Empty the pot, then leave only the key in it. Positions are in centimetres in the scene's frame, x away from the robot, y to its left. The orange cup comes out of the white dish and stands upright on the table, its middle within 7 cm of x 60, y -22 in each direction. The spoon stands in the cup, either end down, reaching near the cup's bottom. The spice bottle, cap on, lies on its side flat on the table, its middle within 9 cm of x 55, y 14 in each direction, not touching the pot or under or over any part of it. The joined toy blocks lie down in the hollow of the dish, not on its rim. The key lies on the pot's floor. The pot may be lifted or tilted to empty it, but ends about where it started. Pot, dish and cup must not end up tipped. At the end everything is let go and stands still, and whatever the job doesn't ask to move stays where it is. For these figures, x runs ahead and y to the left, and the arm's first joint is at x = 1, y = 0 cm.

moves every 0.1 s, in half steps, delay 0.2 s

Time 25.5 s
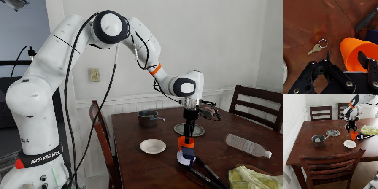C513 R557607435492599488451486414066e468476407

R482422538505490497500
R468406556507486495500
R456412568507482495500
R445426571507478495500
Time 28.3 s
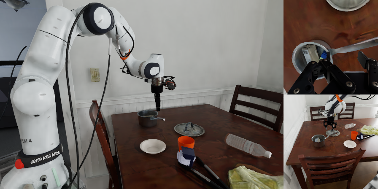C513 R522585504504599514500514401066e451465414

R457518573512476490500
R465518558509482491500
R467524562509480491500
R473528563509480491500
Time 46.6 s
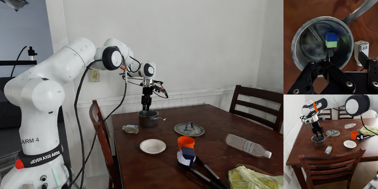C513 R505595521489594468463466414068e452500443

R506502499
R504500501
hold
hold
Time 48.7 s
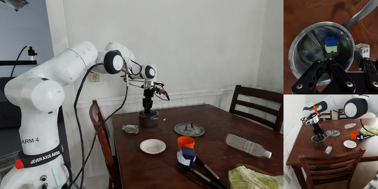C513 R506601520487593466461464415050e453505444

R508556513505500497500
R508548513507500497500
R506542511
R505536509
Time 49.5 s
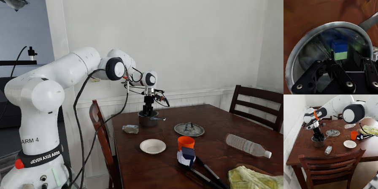C513 R506612520488593467461464415050e454512445

R503524505
R503522505
R503520505
R504516503
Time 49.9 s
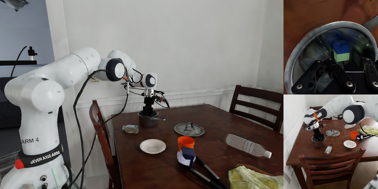C513 R506614520488594467461465415050e454513445

R504512503
R504510503
R504510503
R504510503
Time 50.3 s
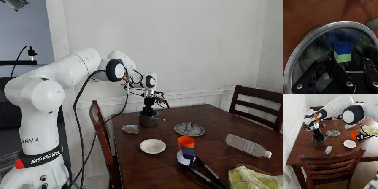C513 R506615521488594467461465415050e454513445

R504510503
R504510503
R504508503
R504508503
R504508503
R502508502
R502508502
R502508502
R502508502
R502508502
R502508502
R502508502
R502508502
R502508502502500498460
R502508502502500498460
R502508500500500498460
R499506496500500500462
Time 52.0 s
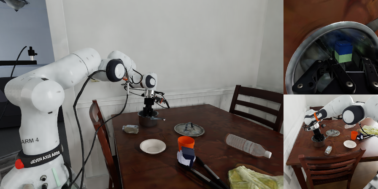C513 R507615521488594468461466414038e454513445

R499506496498500500466
R499506496500500500466
R499506496500500500466
R499506496
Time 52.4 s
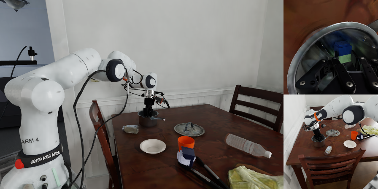C513 R507615521488594468461466414034e454513445

R499506496
R499506496
R499506496
R499504496
R499504496
R499506496
R499504496
R499504496
R499504496
R499504496
R499504496
R497502495
R497498495
R495484493
R495470491
R493442491
R492416489
R492386485
R489366476498498500490
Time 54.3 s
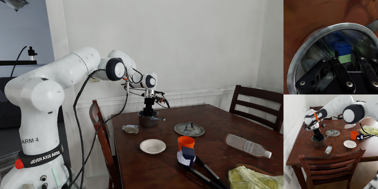C513 R507613521489594469460467414034e454510445

R487362450498496500490
R485368425500492500490
R484394401502490500490
R486422385506486501490
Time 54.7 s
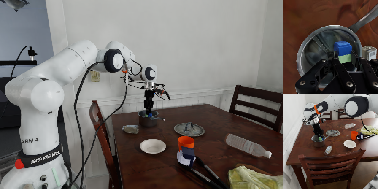C513 R509597520491595471460470413034e453498441

R483444380506484499490
R482462374506484499490
R480470374508484499490
R480474374508484497490
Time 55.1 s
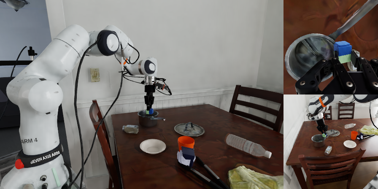C513 R510589509494596473463473411034e451482433

R482474400508488499490
R482474402508488497490
R486476401508486497490
R489480393511484495490
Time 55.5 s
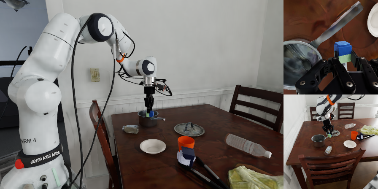C513 R510589495497597477468477408034e448469424

R493480412508488497490
R493484410508488497490
R495490406509488495490
R498496399511486495490
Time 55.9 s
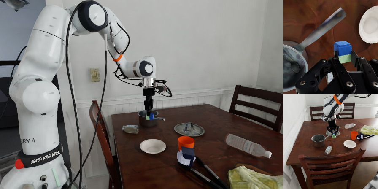C513 R510589482500598481473482406034e444461415

R499506393511486494490
R500510391511486494490
R500514391511486494490
R498504419509488495490
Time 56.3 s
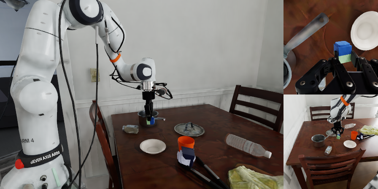C513 R510592471503599486477487404034e442457410

R501508423509488495490
R503512424509488495490
R504520414509488493490
R504512430507492495490
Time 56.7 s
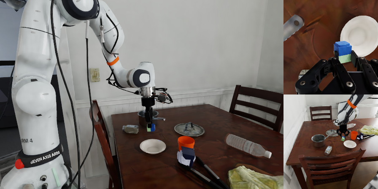C513 R510598458506599491483493402034e441454405

R506518430507492495490
R507520436507490495490
R509520441507490497490
R509526449507494497490
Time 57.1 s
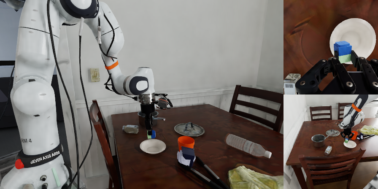C513 R510604449509600495487497401034e442454402

R510528461504496499490
R510528471
R511524479502498498490
R514520486
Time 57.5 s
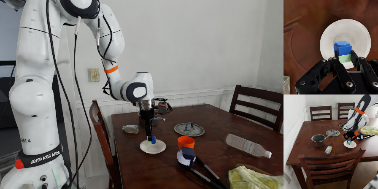C513 R509608443510599498490499401034e444455402

R514516490
R516514490
R516514490
R518510490
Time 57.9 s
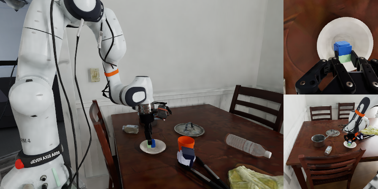C513 R509612442510599499490500400034e446456403

R518508490
R520508491
R520504491
R520500491
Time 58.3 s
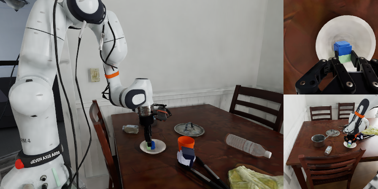C513 R508614442510599499490500400034e448458404

R520500491
R520500491
R520500491
R520500491
R520500491
R517500492
R512500498
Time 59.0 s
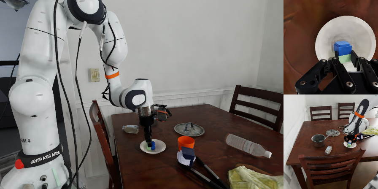C513 R509615441511599499490500400034e448458404

R508500503
R503500505
R501500504
R499500504
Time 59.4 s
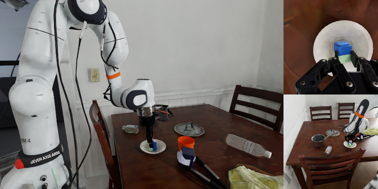C513 R511615441511599499490500400034e449458404

R499500504
R499500504500500502514
R499500504500500502514
R499500504500500502514
R499500504500500502508
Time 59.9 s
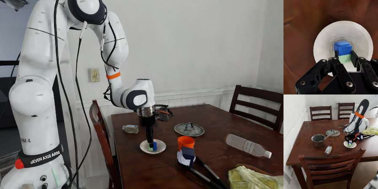C513 R511615441511599499491500400039e449458404

R499498504
R499496504
R497496504
R497496504
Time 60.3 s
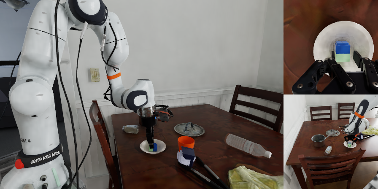C513 R512615441511599499491500400047e449458404

R497496504
R497496504
R495496503
R496488501
R496478501
R494458511
R493438521
R493420549499496504500
R492406572499494504500
R489418587499492504500
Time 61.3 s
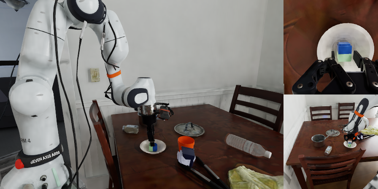C513 R512611444511599499492500400047e447457404

R489434591497492504500
R489452591497494504500
R489472565
R492482568497500506500
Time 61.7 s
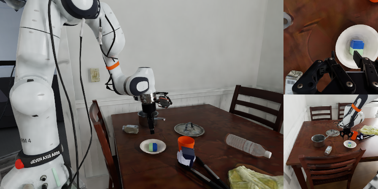C513 R512600458511599500499500400047e442455403

R496490572497500506500
R497492589497498506500
R497496574
R498498581497500504500
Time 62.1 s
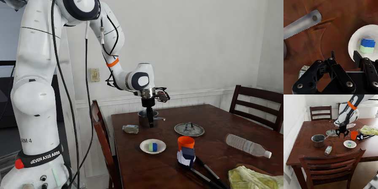C513 R512597468510599500502499400047e442456406

R500500583495498503500
R501498591495498505500
R501500577495498503500
R503500579495498503500
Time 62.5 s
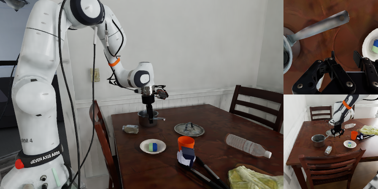C513 R512596480509600500506499400047e444459410

R504500581495498503500
R505498590493498503500
R505498576
R507498580494498501500
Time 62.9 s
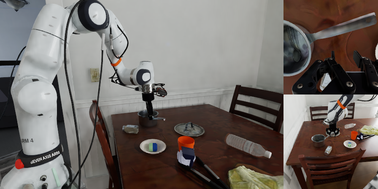C513 R511596491507600500509499400047e446462415

R508500582494498501500
R509498590494496499500
R507500576
R509502578494498499500
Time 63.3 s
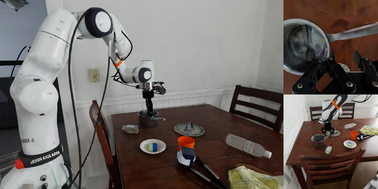C513 R511595503506600499512499401047e449467420

R509504576494498501500
R511502576494498501500
R510502568
R510506558496498499500
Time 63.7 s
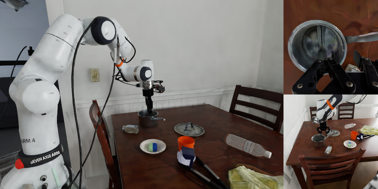C513 R511595514505600499516498401047e450473426

R509508548
R509508538
R508506531
R506504525
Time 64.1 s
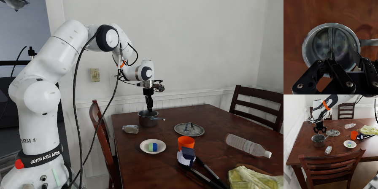C513 R512596524505600499518498402047e452479430

R507504523494500497500
R506502515
R504504515
R504508513
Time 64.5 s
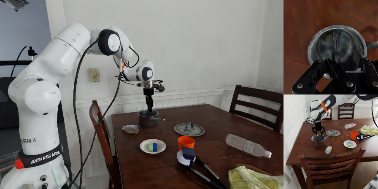C513 R512596527505600499519498402047e453482432

R505508509
R503506507
R504502503
hold
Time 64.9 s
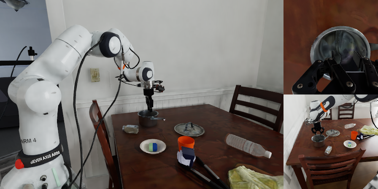C513 R512598529505600499520498402047e453484434

R502496500
R502496498
hold
hold
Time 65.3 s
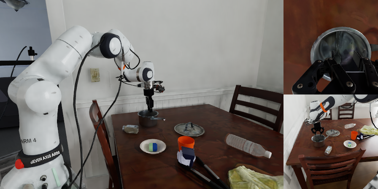C513 R513598529505600498519497402047e454485434

hold
hold
hold
hold
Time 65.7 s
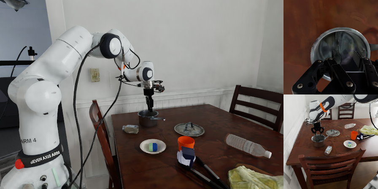C513 R513598529506600497519496402047e454485434

hold
hold
hold
R500506502502500502478
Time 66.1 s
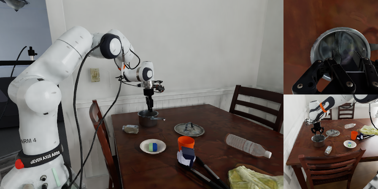C513 R513598529506600497518495402047e454486434

R499512504504500503479
R499526506506500503481
R501536508508498503491
R503550510510498501500
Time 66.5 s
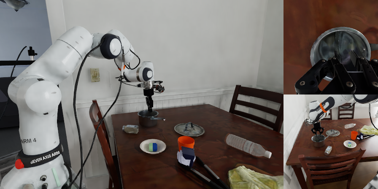C513 R512599528505600496518495402026e454486435

R504560515512498502500
R502566512510498501500
R503564508508498501500
R503546508508498499500
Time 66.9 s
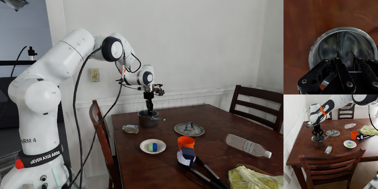C513 R512606529504600498518497402026e455489436

R505536509506498499500
R507528509506498499500
R507524507506498499500
R509522507507498497500
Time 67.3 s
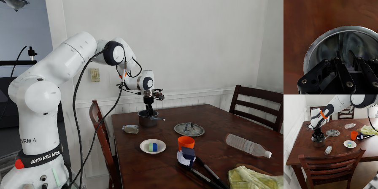C513 R511613529504600498518498402026e456493437

R509522507507498497500
R509520505507498497500
R507520505507498497500
R507516505504498499500
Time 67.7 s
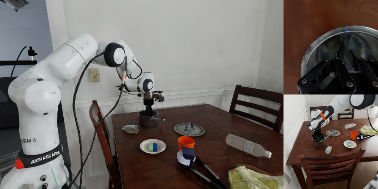C513 R511616529504600499518498402026e457494437

R507514505
R509512505
R509508505505498497500
R509506505505498497500
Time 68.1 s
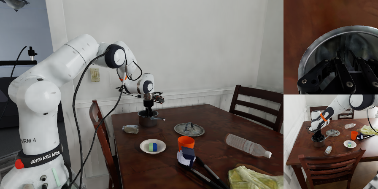C513 R511618529503600499518498402026e457496438

R507502505505498497500
R507502505507498497500
R507502505507498497500
R507502505507498497500
R508502503
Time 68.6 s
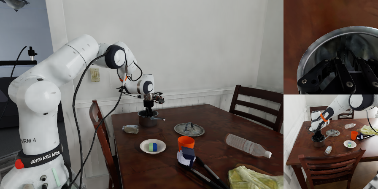C513 R511619529504600499518498402026e457496438

R506502503
R506502503
R506502503504498499474
R506502503504498499474
R506502503504498499477
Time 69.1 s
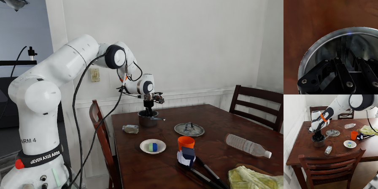C513 R511619529504600499518499402024e457496438

R506502503504498499486
R506502503504498499493
R506502501504498499493
R506502501504498499493
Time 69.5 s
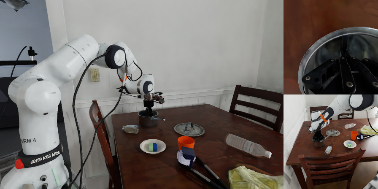C513 R511619529504600499518499402007e457496438

R504502499
R504502499
R504502499
R502504498
